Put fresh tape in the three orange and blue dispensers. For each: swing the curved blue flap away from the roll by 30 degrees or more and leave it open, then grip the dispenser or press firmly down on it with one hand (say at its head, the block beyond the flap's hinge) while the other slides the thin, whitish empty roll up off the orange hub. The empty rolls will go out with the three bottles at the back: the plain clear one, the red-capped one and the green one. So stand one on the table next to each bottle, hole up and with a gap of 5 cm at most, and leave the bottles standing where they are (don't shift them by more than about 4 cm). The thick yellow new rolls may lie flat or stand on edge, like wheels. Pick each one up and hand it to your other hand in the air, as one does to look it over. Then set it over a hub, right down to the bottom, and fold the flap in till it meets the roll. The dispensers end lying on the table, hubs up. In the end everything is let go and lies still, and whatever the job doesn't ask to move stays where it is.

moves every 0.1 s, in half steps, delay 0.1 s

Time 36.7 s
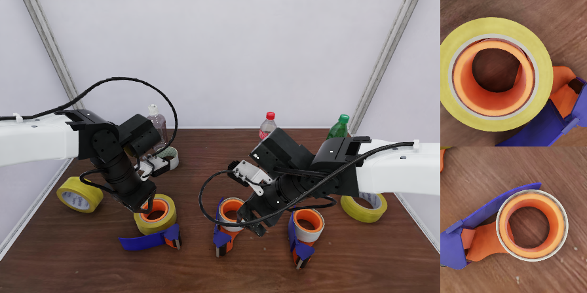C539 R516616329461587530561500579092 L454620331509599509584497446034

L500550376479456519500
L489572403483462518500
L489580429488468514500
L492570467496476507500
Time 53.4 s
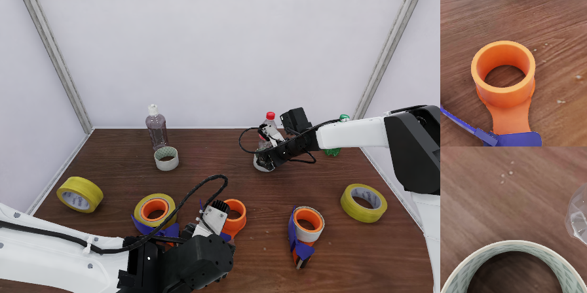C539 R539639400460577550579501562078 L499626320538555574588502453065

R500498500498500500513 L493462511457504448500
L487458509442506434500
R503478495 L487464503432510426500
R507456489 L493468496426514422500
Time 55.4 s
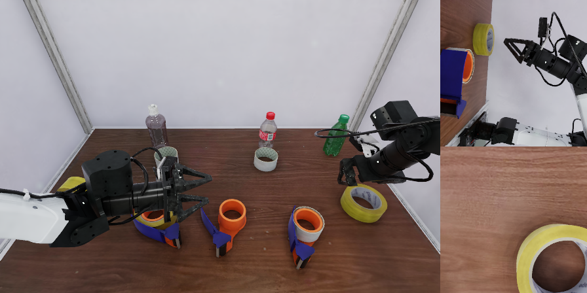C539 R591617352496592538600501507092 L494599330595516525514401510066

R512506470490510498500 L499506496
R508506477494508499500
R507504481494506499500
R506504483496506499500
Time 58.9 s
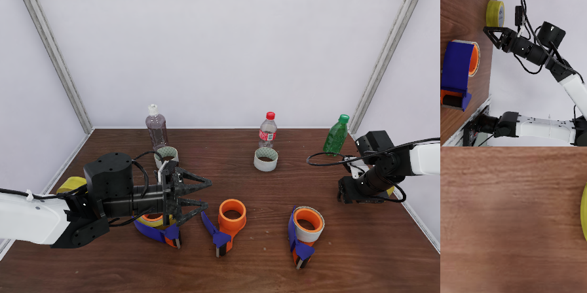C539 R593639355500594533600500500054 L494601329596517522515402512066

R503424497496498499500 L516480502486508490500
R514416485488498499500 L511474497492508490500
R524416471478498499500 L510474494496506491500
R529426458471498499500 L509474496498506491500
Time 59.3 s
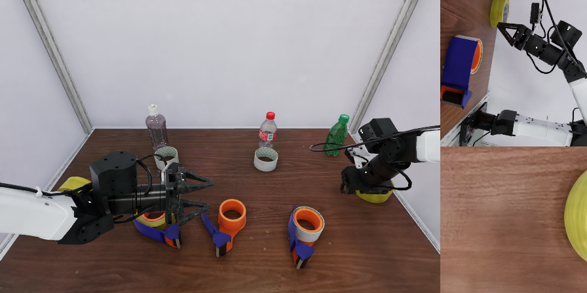C539 R594631357500595532600500499054 L494602329596518520514403518066

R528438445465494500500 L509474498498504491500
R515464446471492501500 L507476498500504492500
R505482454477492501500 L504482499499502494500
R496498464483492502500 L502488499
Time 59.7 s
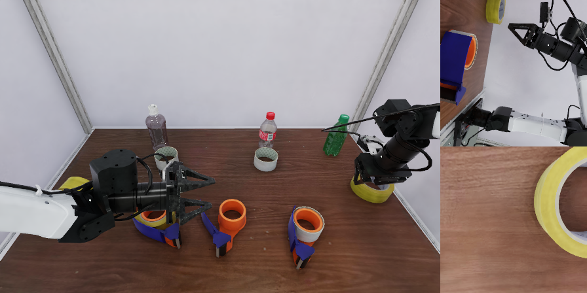C539 R599621354501597523600500497054 L495600329597516518512403520066

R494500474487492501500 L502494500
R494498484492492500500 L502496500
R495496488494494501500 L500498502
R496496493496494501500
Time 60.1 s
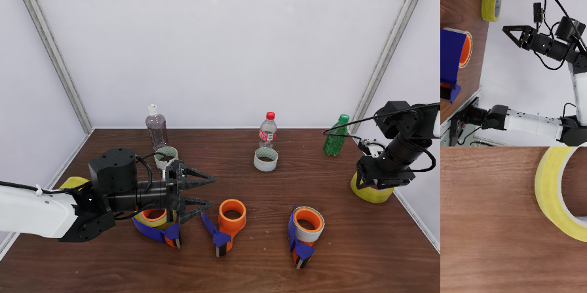C539 R599622351501598518600500499054 L496599329597514517511403520066

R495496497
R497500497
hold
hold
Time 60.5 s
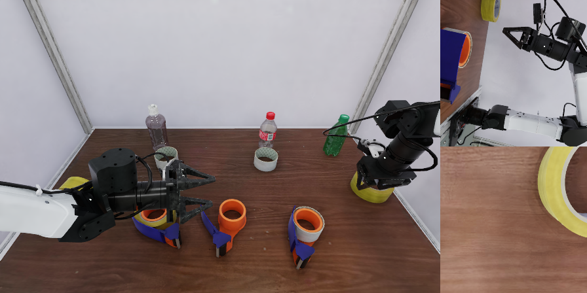C539 R599621350500599516600500501054 L496599329597514517511403520066

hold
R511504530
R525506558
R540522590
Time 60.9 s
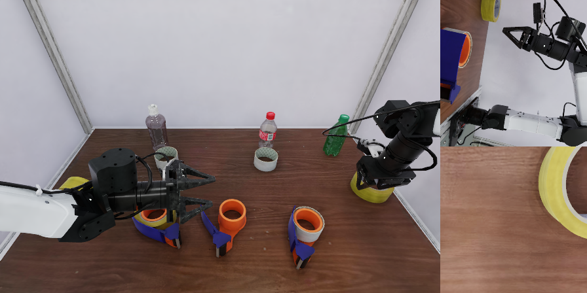C539 R599621352500599516600500501054 L496599329597514517511403520066

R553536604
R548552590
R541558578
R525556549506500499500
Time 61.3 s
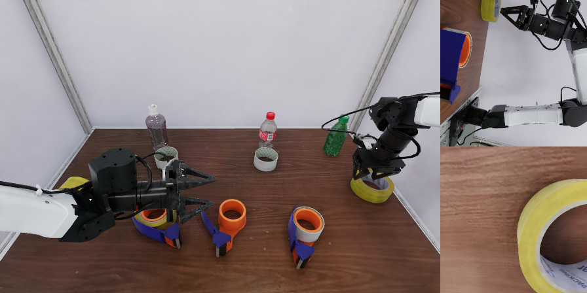C539 R605628366500599513600500500054 L496599329597514518511403520066

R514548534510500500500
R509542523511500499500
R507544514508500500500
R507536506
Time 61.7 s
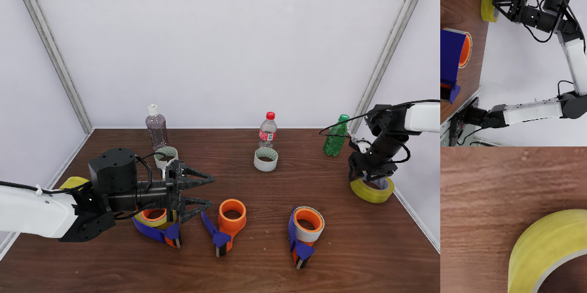C539 R607635370500599515600500501054 L496599329597514518511403520066

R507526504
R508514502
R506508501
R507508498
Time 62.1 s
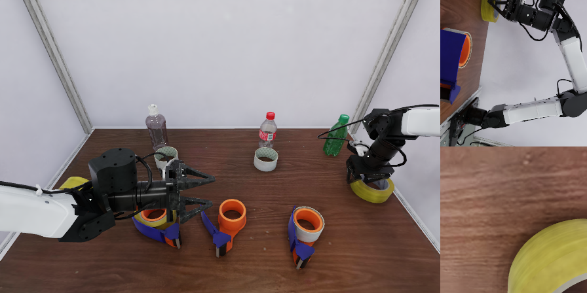C539 R607638371500599516600500502054 L496599329597514518511403520066

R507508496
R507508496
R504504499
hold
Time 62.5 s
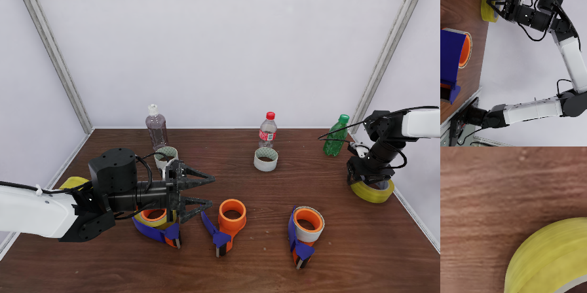C539 R608640370500599516600500501054 L496599329597514518511402519066

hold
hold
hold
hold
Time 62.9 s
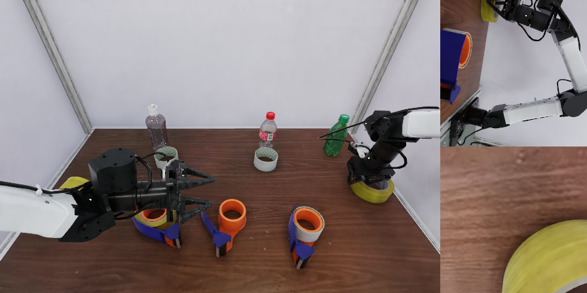C539 R608640371500599517600500501054 L496599329597514518511402519066

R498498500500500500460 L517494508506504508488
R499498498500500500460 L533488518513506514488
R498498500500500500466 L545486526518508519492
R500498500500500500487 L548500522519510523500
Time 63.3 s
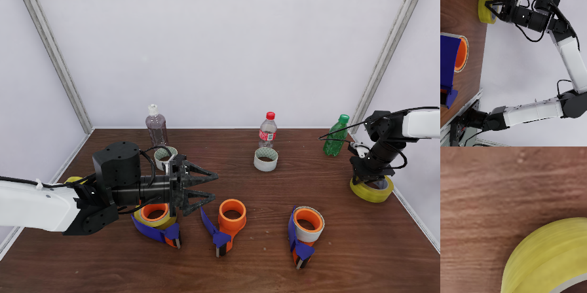C539 R608640371499599517600501501019 L498595332597515518512402515055

R500498500500502498488 L529524509511508523500
R500498498500502498488 L515534499503506519500
R497474497502502500490 L504534491499504512500
R491450496506504501490 L503526488498504508500
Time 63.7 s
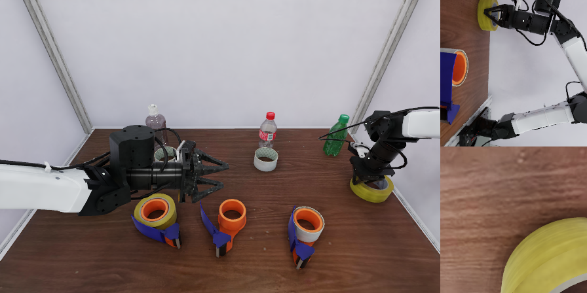C539 R608640371499599517600501501019 L502594336596521517520402507055

R461426482522512512490 L504518491
R431402471540522522490 L504514491
R398382463561530538490 L504512491
R374370475576534552490 L504508491
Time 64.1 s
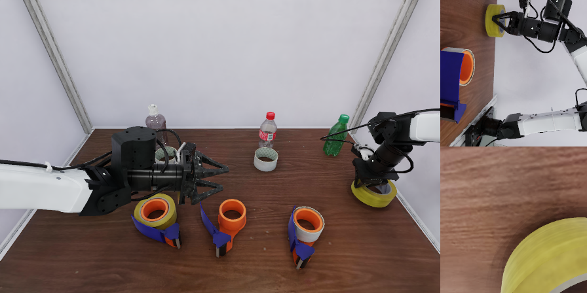C539 R604635363496598520600505495019 L502596335596523516522403507055

R363370489580534567490 L504504491
R361372495575532578490 L501502494
R361372497569526589490
R359366496563518596490
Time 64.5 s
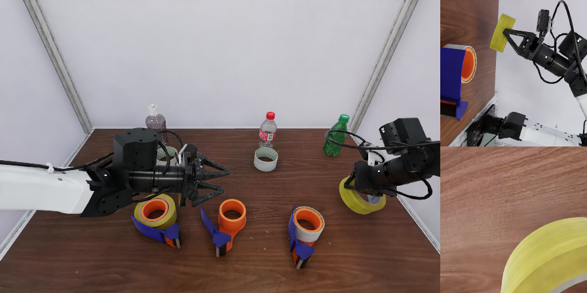C539 R585622353477584549593534487019 L503596334596523515523403507055

R358358492557508603490
R356350489552500606490
R353342484543490609490
R355336479539482610490
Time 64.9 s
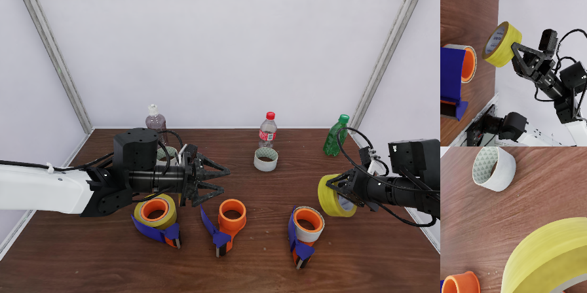C539 R566612346450558565571570492019 L503596334596523515523403507055

R356330473532472611490
R361324464530466610490
R368320459525458607490
R375324457522454602490
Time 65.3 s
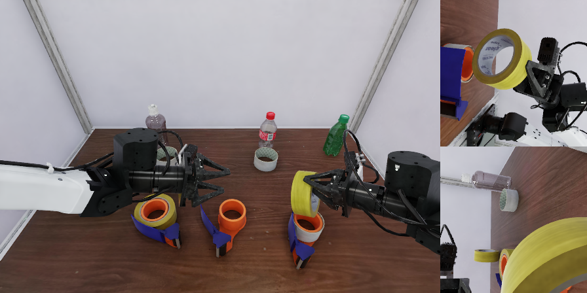C539 R546601340425527560533594500019 L503596334596523515523403507055

R398336461522458588490
R417346459522462578490
R452366468525474558490
R477382478526484544490
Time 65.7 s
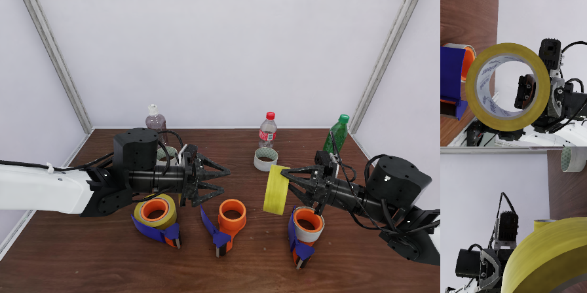C539 R531591335411501546501600500019 L503596334596523515523403507055

R491398485525492531490
R496412491525494525490
R496424493522496520490
R496428493522496520490
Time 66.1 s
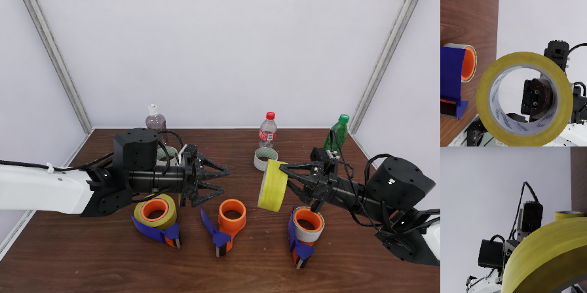C539 R529586334410492543492600502019 L503597334596524515523403507055

R495432495520498517490
R497442495519498515490
R499460498514498510490
R500480498509500506490
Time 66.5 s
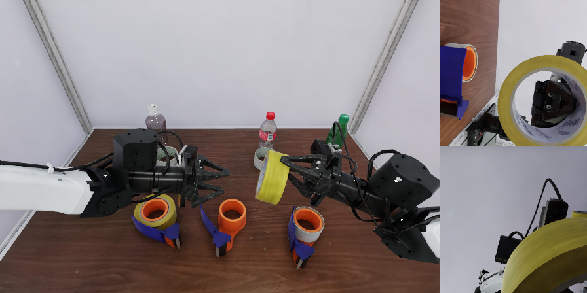C539 R528579333410483540486599508019 L503597334596524515523403507055

R502494500
hold
R501508504
R499512504
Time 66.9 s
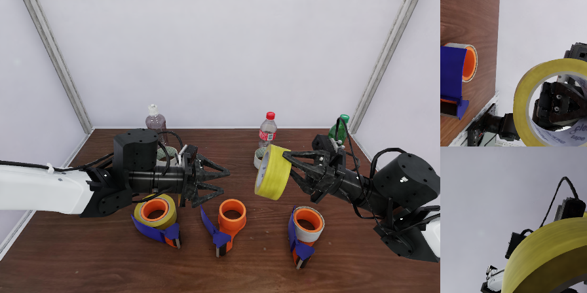C539 R529576332410479539483598512019 L503597334596524515523403507055

R499512504
R501508502
R501506502
R501504502
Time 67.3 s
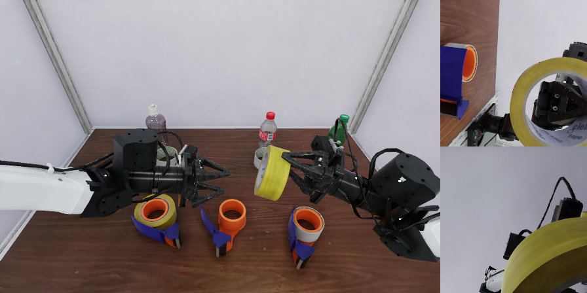C539 R528577333410480539483598511019 L503597334596524515523403507055

R501504502
R502504500
R502504500 L522502503
R502504500 L542504506499502498500
L560506509
L573494512499502494500
L557474512502500490500
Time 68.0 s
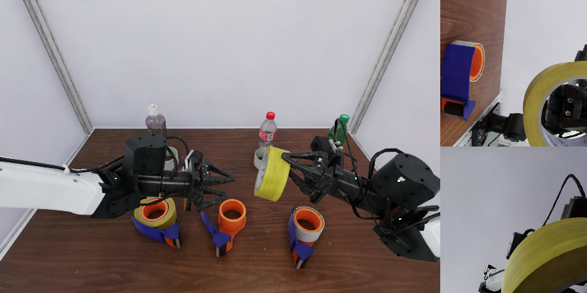C539 R528578333410481539484598511019 L507602334596526512525404510055

L552466513505498489500
L547468511504498491500
L545470511504498493500
L543476509503498495500
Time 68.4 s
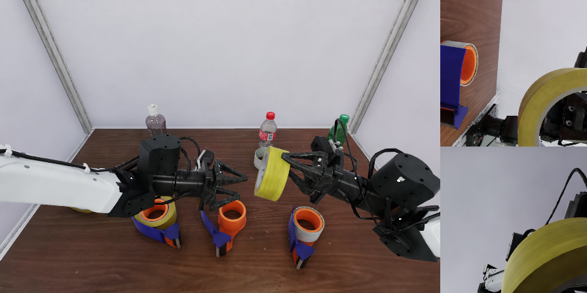C539 R528578333410481539484598510019 L513602335596524511523403509055

L537478507503496495500
L535478507503496495500
L530478505503496495500
L530476505503496495500
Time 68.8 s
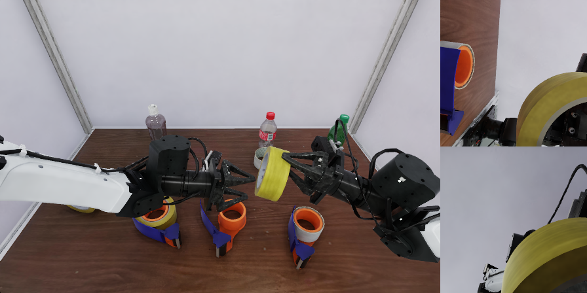C539 R529578333410481539484598511019 L517602334596524511523403509055

L529474507503496495500
L533474506503496495500
L532476506503498495500
L526476504503498495500
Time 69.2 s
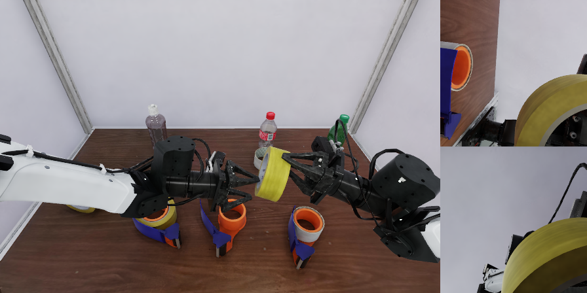C539 R529578333410481539484598511019 L519602334597524511523403509055

L519476507503498495500
L517476508503496495500
L517474506503496495500
L517474506503496495500
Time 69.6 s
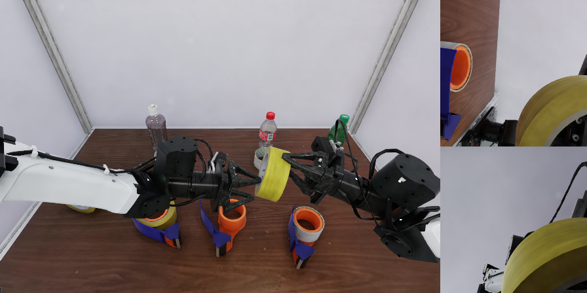C539 R529578333410481539484598511019 L520603334596524511523403509055

L513476505
L507486504
L501496502
hold
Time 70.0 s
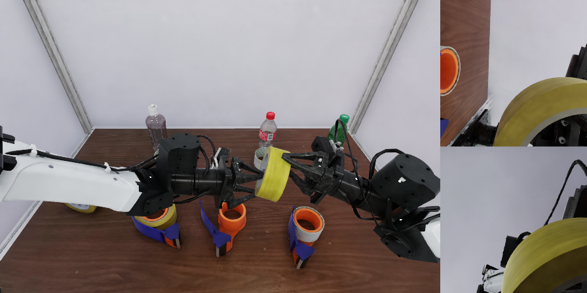C539 R529578333410481539484598511019 L522599335597521512520402508055

hold
hold
hold
L500502498500502500460
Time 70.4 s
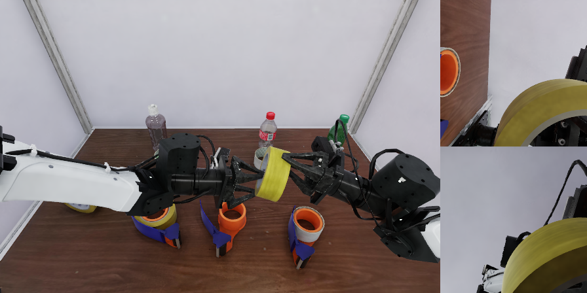C539 R529578333410481539484598511019 L522599335597521513520402508055

L500502498500502500460
L500502500500502500465
L500498500500500500488
L500498500500500500488
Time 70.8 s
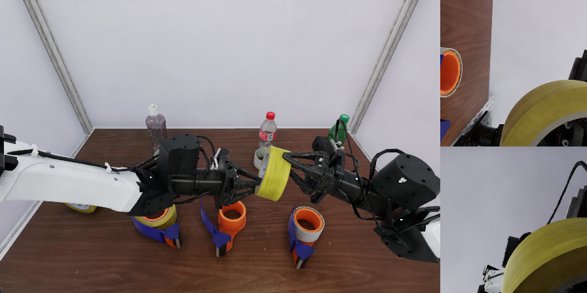C539 R529577333410480540483598511019 L522600335597522513521403508019

L500498500500500500488
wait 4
R498502500499498498536
R498502500499498498536
R498502500499498498530
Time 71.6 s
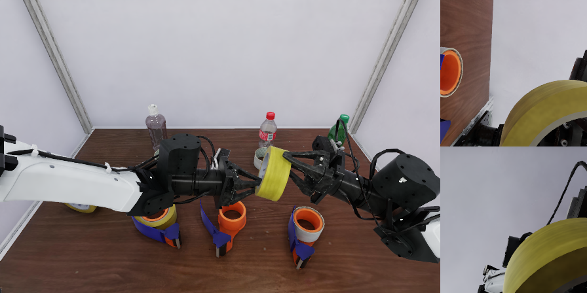C539 R529577333410480540483598511038 L522601335597523513522403509019

R498506501 L502488500
R495508503 L502482500503500495490
R495508503 L502482500503500495490
R495508503 L502482500503500495490
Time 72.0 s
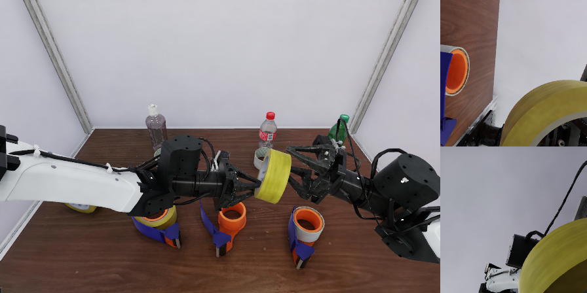C539 R529577332410480539483598512053 L522602335596524512523403510019

R497508503 L502482500503500495490
R499506504 L502484500503500495490
R526512494 L502484500503500495490
R553516486 L502484500
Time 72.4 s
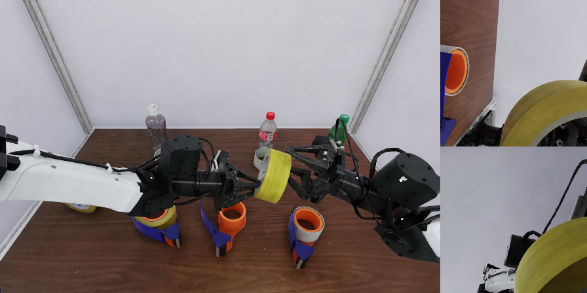C539 R529577333410481539484598511053 L522602335596524512523403510019

R577526482504506493500 L500488500
R586536478505510487500 L500490500
R570554484515516465500 L489500495509498515490
R557578495521522441500 L480510489515494532490
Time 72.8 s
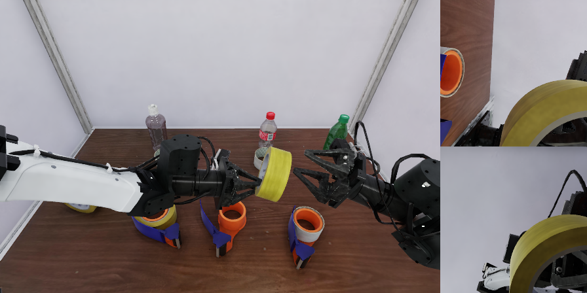C539 R539578331411482542487598514053 L522601335597522513521403509019

R547604503524524419500 L465520481525490558490
R546628507523524405500 L451522473533488574490
R547636510521518396500 L439528473538486588490
R551634509523512390500 L428546476540484596490
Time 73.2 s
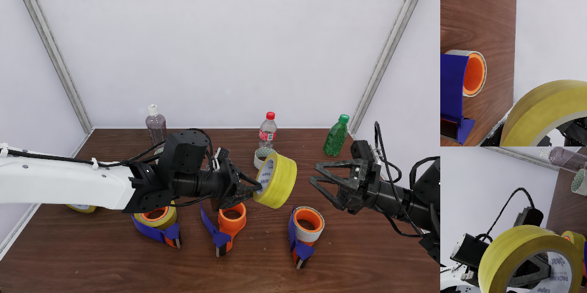C539 R545586330413502549518594529053 L521601332590539519540408501019

R555628501523502388500 L416568479540482607490
R558626492522494386500 L404582480538480612490
R558616483520482387500 L396582480540480615490
R560608476520474387500 L393578484540478615490
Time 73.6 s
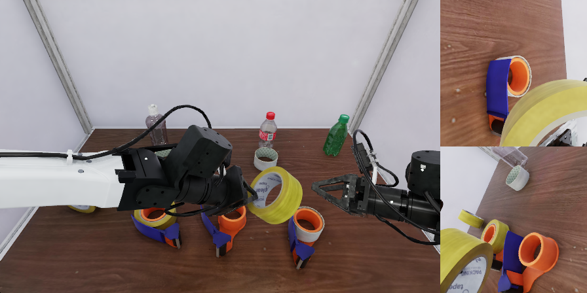C539 R551599330423535553559571539053 L516602327568565534571431488019

R557596469515462390500 L394580488540478615490
R555592462510454391500 L391586492538478614490
R552578457506448399500 L390582496532480605490
R550568455503444406500 L391568500528480594490
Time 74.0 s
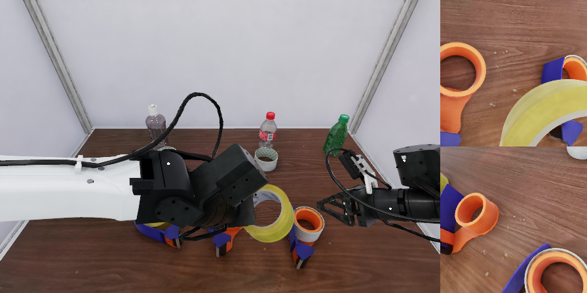C539 R557609328439564547577533554053 L510607322537578551593466485019

R547554458499448419500 L407544510522484571490
R542544463496454433500 L422528514516486551490
R532534471495468453500 L435520515511490538490
R524528479497480470500 L441518512509492531490
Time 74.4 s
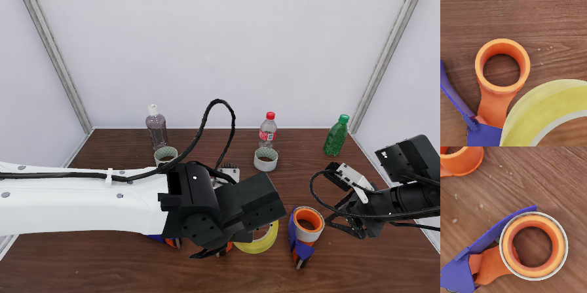C539 R561614323455582536569506572053 L505612321517580557598489486019

R518522486497488481500 L448518512507492529490
R513516491497494487500 L450518510508492527490
R508514494498496491500 L452518509506494526490
R505510495498498493500 L462518505503496521490
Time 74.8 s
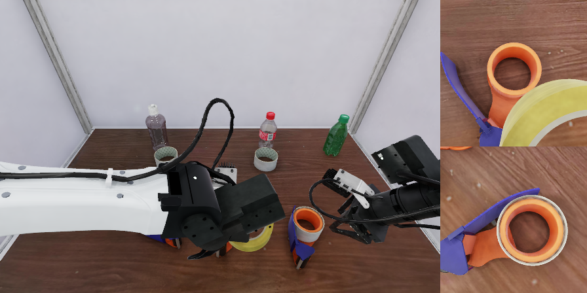C539 R563616322460586533565501576053 L502612322512579560599494488019

R503510497 L470516503500496516490
R503508497 L479512501499498512490
R502504499 L485508501498498508490
L494504501
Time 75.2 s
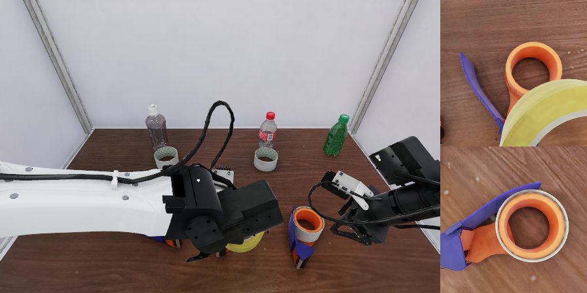C539 R564617321462587532565500576053 L498613323505579561599502489019

hold
hold
L504500499
L504498499
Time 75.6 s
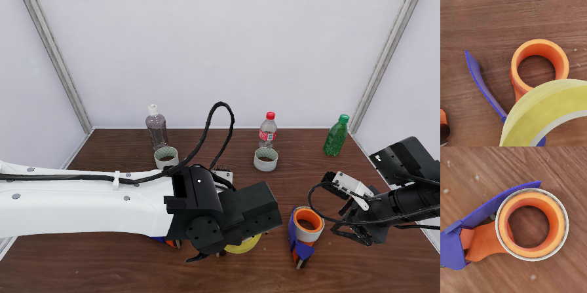C539 R564617321462587532565500576053 L497614322504579561599503490019

L504498499
L504498499
L504498499
L504498499
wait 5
L501494523
L499488545
L496482565
L493482581
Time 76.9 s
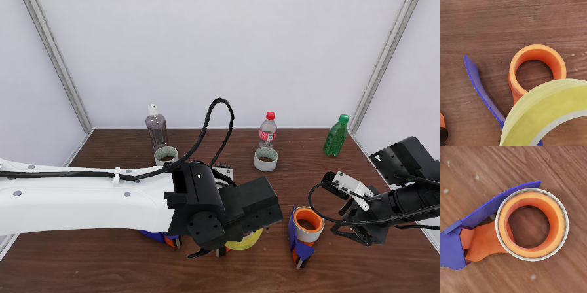C539 R564617321462587532565500576053 L498612325504579561600502491019

L494502575
L500524560500508500490
L505544538500512502490
L506558526498512501490
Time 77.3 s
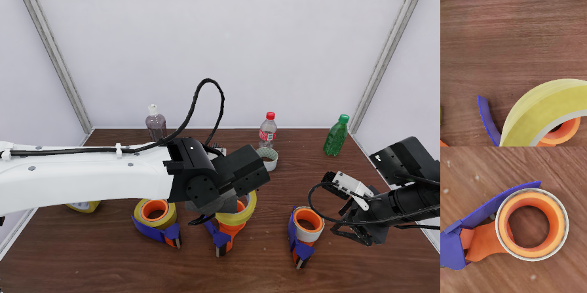C539 R564617321462587532565500576053 L495611337503578562600501494019

L503566513497510503490
L500566508495508503490
L501562502498508501490
L502560500498508500490
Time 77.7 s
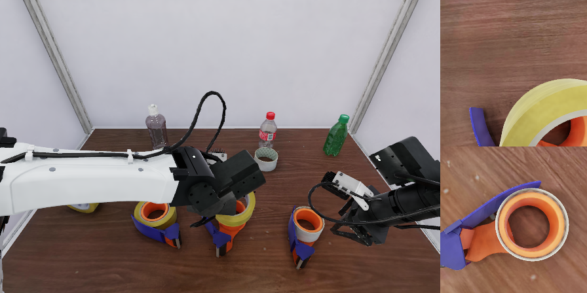C539 R564617321462587532565500576053 L496618340503578562600502492019

L502556499498506500490
L502554499498506501490
L502544500496506501490
L500538502496506501490
